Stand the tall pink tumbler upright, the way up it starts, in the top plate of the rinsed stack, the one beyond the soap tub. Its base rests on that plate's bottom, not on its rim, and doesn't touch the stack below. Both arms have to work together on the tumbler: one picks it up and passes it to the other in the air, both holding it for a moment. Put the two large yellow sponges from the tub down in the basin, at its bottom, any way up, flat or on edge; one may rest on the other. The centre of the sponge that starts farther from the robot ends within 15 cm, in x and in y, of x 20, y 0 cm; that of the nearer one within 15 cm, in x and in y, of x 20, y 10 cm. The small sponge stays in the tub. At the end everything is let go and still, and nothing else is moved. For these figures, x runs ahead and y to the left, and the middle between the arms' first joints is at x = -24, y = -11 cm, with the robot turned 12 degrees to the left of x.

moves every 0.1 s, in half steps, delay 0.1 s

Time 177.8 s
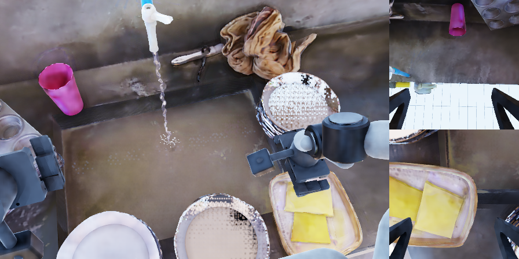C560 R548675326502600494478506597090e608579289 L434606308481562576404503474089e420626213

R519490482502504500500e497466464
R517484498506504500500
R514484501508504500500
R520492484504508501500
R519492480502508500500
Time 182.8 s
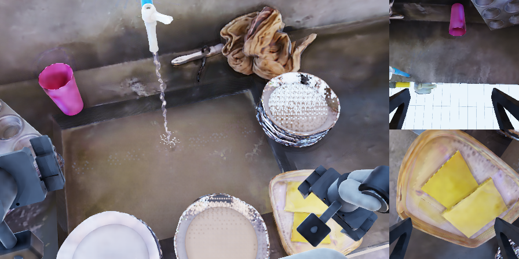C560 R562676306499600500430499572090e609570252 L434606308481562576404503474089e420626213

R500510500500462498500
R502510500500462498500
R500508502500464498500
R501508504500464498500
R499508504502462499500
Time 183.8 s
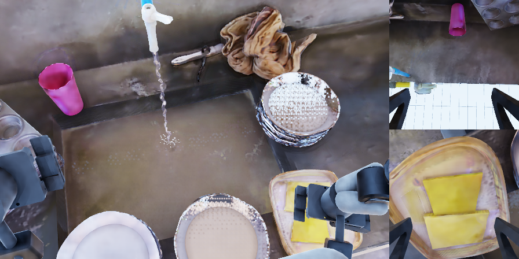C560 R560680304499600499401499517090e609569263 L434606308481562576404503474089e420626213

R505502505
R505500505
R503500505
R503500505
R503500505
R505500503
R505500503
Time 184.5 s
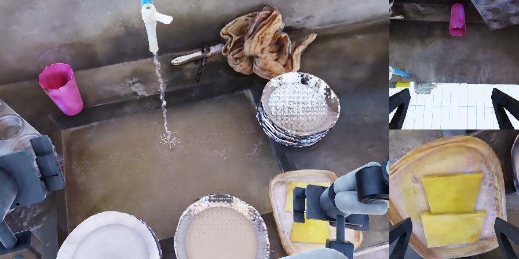C560 R560680304499600500401499513090e609569264 L434606308481562576404503474089e420626213

R503500503
hold
hold
R500512500
R500524500500498500500
R499532498
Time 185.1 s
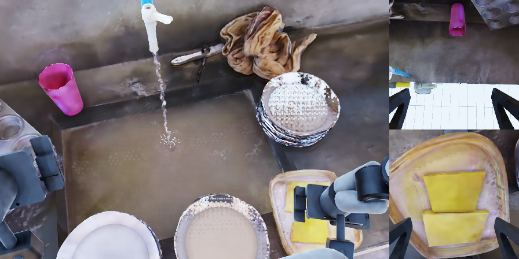C560 R560681306500600500401500513090e609569265 L434606308481562576404503474089e420626213

R497522495
R496524491
R498530491
R499534489496498501500e505520530
R499524489e508518518
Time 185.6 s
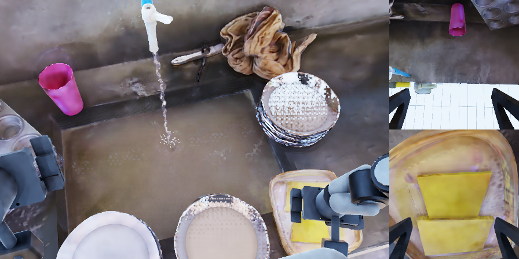C560 R560687306500600501401500512090e608571273 L434606308481562576404503474089e420626213

R497524487
R496530483
R497532489
R498532491
R499532489
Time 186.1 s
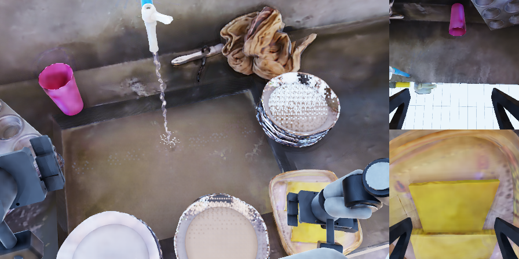C560 R560693306500600500401500511090e609574278 L434606308481562576404503474089e420626213

R497522489
R497510489498498501495
R498504493500500502495
R500504494500500502490e508508494
R500504494500500502490e508508494
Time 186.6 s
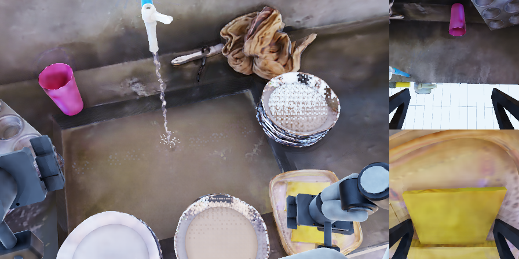C560 R560697306500600500401500511083e608576281 L434606308481562576404503474089e420626213

R498502491498500501490
R496500493498500500490
R497494487500500500490
R498490477500500500490
R501492478500500500490
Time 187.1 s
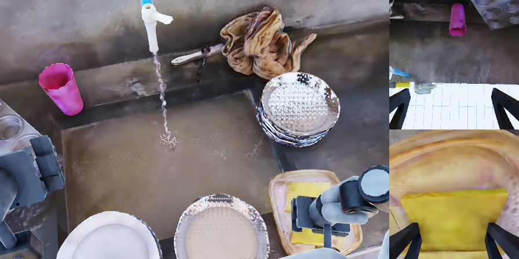C560 R560697304499600499401500511062e609577280 L434606308481562576404503474089e420626213

R503484497500500498490
R501474502502500499490
R498468501502500500495
R500468502500500500495
R501478502500500500495
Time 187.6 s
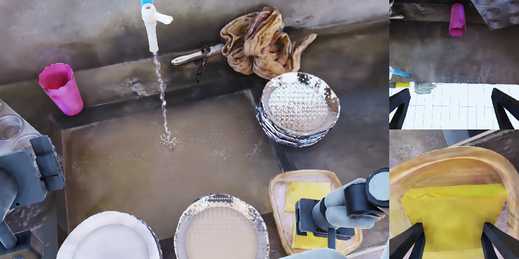C560 R559691302500600500401500511056e610574274 L434606308481562576404503474089e420626213

R499476504500502500505
R499472504
R498468510
R500468510
R500468508
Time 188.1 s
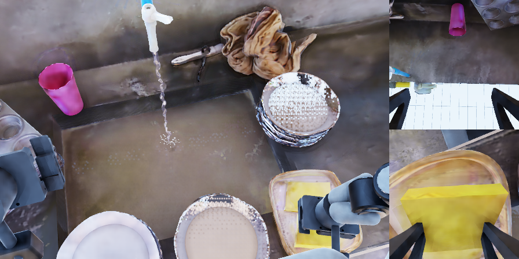C560 R559685301499600498401500512056e610571268 L434606308481562576404503474089e420626213

R500474508
R502486509
R503496505
R501498502
R501498502
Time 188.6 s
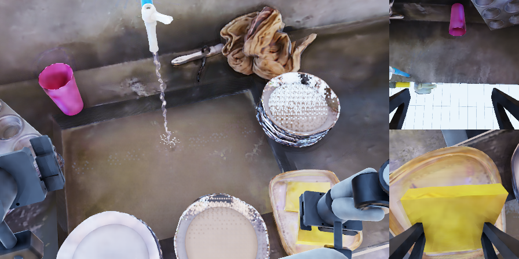C560 R559682302499600499401500512056e610570265 L434606308481562576404503474089e420626213

R501498504
R501498502
R501498502
hold
hold
hold
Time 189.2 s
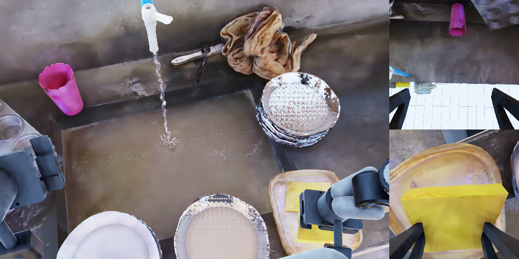C560 R559681303500600499401500512056e610570265 L434606308481562576404503474089e420626213

hold
R492498508500504498500
R483496516500510498500
R474496520500512500500
R475498518500512502500
R480500514500510502500
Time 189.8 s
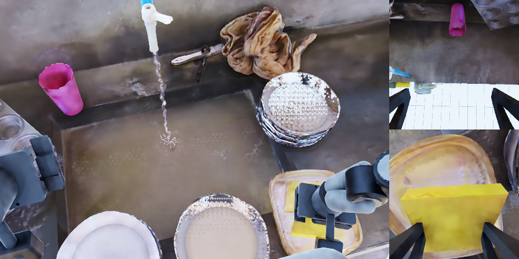C560 R556680306501600499402501518056e610571268 L434606308481562576404503474089e420626213

R480498514500510500500
R477498517500512500500
R473496518500512500500
R475498516500512500500
R475498516500512502500
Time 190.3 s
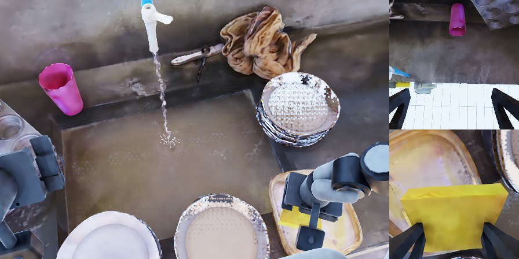C560 R551680310501600500404501528056e609572274 L434606308481562576404503474089e420626213

R480498516500512500500e487494528
R480498516500512500500e484494529
R481496526502510499500
R478494532504512501500
R478498523502514500500
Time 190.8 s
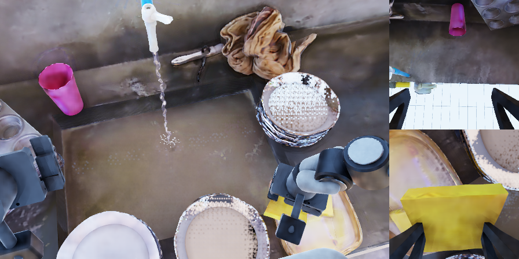C560 R545679314500600499408500538056e607572280 L434606308481562576404503474089e420626213

R479500517498514500500
R484500513498510500500
R484500515500510498500
R483500516500512498500e480494530
R476498521500512500500e477494533
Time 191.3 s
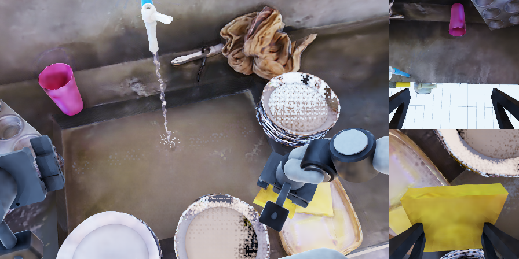C560 R540678318500600499412501548056e605573286 L434606308481562576404503474089e420626213

R479496528504512501500
R477498525502512500500
R483500518502510500500
R485500517500510500500
R483500516500514500500
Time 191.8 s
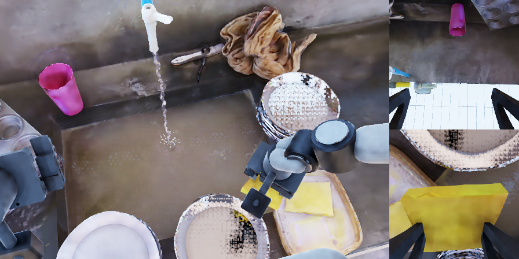C560 R535677322500600499417500556056e601573293 L434606308481562576404503474089e420626213

R480498524500514498500e476498529
R481502520499512498500e474498531
R477496527502512499500
R483498518502510500500
R481500520504510501500
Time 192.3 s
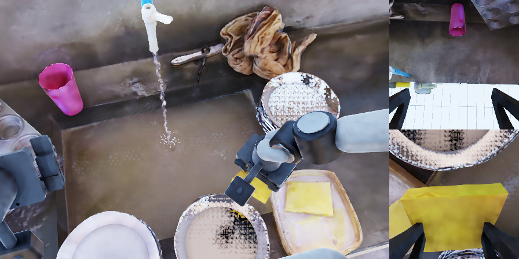C560 R530676326501600499424502564056e597574300 L434606308481562576404503474089e420626213

R483506518502514500500
R474504522501514502500
R476504523502512500500
R476506521500512500500
R482504516500510500500
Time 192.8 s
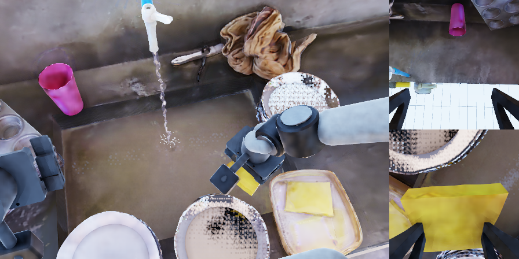C560 R524677330500600499431501572056e593577305 L434606308481562576404503474089e420626213

R483506516502510500500e479504519
R482508516500512500500e476506523
R476508521502512499500
R474506522502512500500
R473508518502512500500
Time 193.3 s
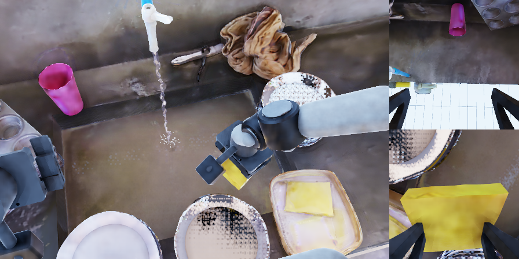C560 R519678334501600499438501578056e589580310 L434606308481562576404503474089e420626213

R484508513502510500500
R483508512502508500500
R482510516502510500500
R475512518502512500500
R473512516500512500500
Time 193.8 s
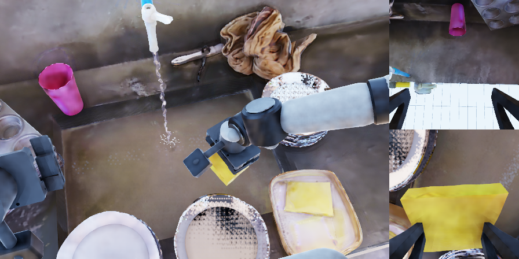C560 R514679337500600499445501583056e584584315 L434606308481562576404503474089e420626213

R473514516500512500500
R483508512502508500500
R485510511502506500500
R480512514502510499500
R475514516502512500500
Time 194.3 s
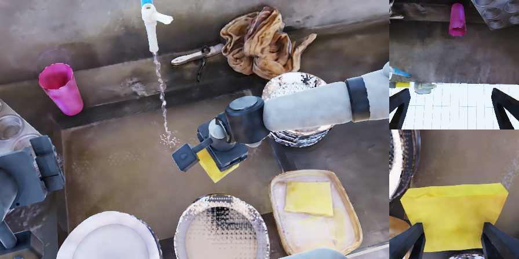C560 R509682340501600499451501587056e580589319 L434606308481562576404503474089e420626213

R472516512502510500500
R476516515500510500500
R481510510500508500500
R483510510502508500500
R481514512502510499500
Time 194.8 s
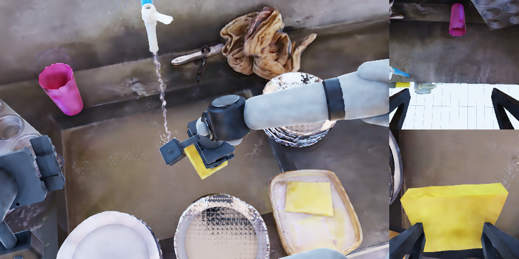C560 R503685342500600499458501591056e574594322 L434606308481562576404503474089e420626213

R476516515502510500500
R472516514502510500500
R476516515500510500500
R481512510500508500500
R481512510502508499500
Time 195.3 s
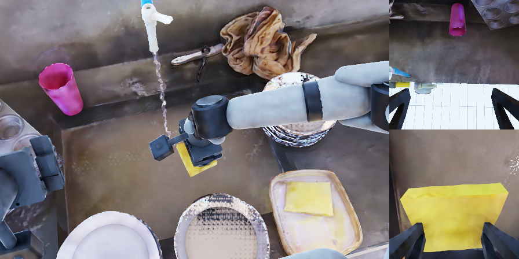C560 R497688345500600499465501594056e568600325 L434606308481562576404503474089e420626213

R479514511502510499500
R474516512502510500500
R476514513502510500500
R476516513500512500500
R481512510500508500500
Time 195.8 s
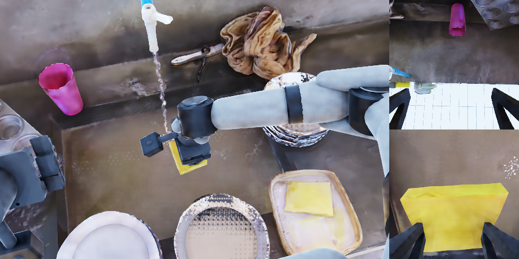C560 R492691347500600499473501596056e563605326 L434606308481562576404503474089e420626213

R483514510502508500500
R483518512502510499500
R480520514502510499500
R479516509502508499500
R481518510502508500500
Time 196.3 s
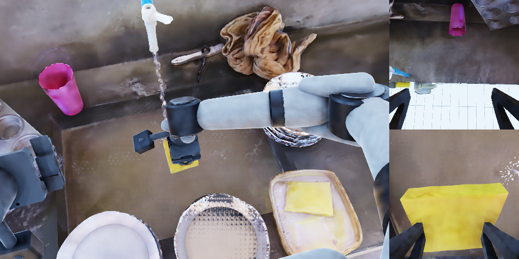C560 R487695349500600498480502598056e557610327 L434606308481562576404503474089e420626213

R484522513502508500500
R486526513502508499500
R484524513502508499500
R485516511504506499500
R492518508504504499500
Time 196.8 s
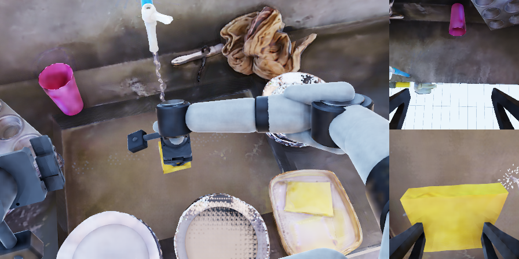C560 R483700350500600498486502599056e552616326 L434606308481562576404503474089e420626213

R494524509502504499500
R496530509502506499500
R494530509502506500500
R490528506502504500500
R492528508504504499500e478510497
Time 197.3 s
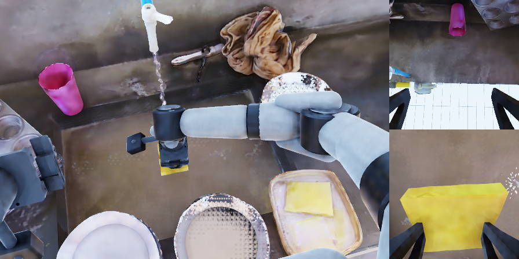C560 R482707351500600498490502600056e549620325 L434606308481562576404503474089e420626213

R494528507504504499500
R496528501
R500532500
R501530502502502500500
R501526504
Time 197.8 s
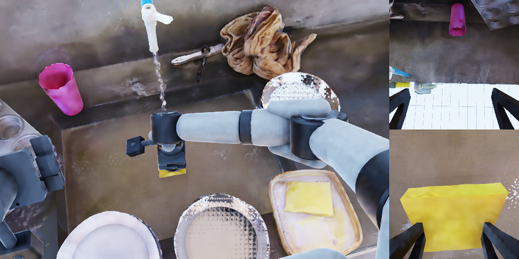C560 R481713352500600499493501600056e545623324 L434606308481562576404503474089e420626213

R501526502
R499520506502502499500
R499518504
R499516506
R500512506
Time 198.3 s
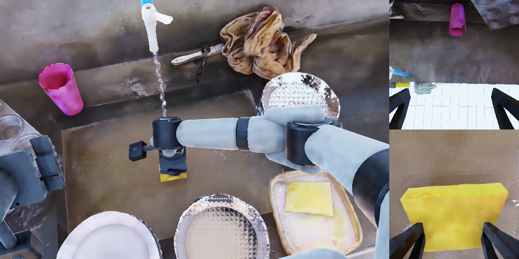C560 R481719351500600498494502600056e544627323 L434606308481562576404503474089e420626213

R500510506
R499510506
R499512506
R500512506504502499500
R500510508
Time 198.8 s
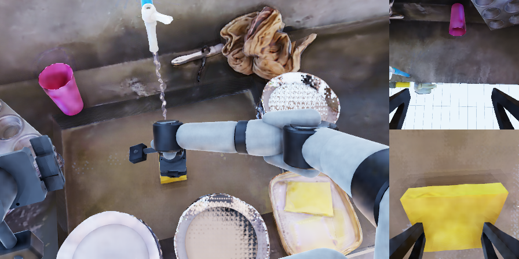C560 R481722351500600498494502600056e543628322 L434606308481562576404503474089e420626213

R500510506
R500510506
R500510506
R499510506
R499508506502502500500
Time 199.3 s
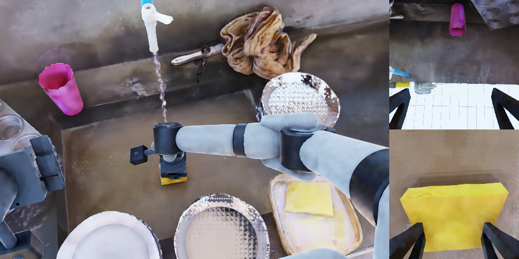C560 R481725351501600499495502600056e542630321 L434606308481562576404503474089e420626213

R499508506
R500510508
R500508506
R501504504502500499534
R500500506504500499534
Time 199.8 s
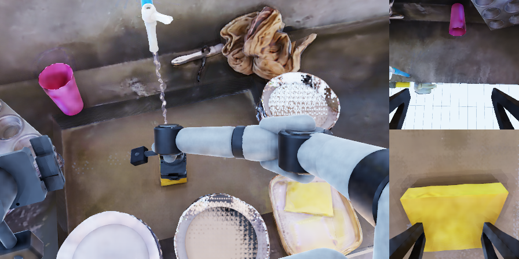C560 R481727351500600498496502600061e542631321 L434606308481562576404503474089e420626213

R500500506504500499523
R500500506502500499505
R503500505
hold
hold
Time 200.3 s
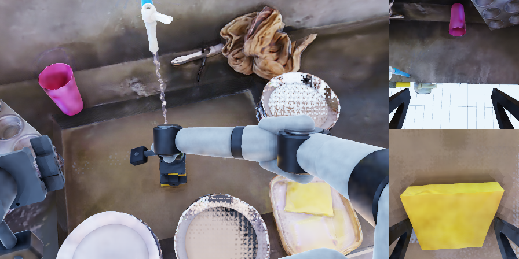C560 R481727352500600499496501600089e541630321 L434606308481562576404503474089e420626213

hold
R500488502
R500476502
R498468500
R500468500
R506478500
R504478499
R503474497
